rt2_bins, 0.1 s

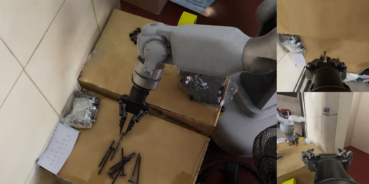R 422 -329 197, 93 28 -25, 29 -96 1, 102. L 675 103 33, 51 37 -78, -72 68 -15, 12. Camera 744 373 961, -16 -37 -92, -92 40 0

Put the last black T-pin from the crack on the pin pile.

0 128 128 128 128 128 128 0 125 127 139 129 128 128 120
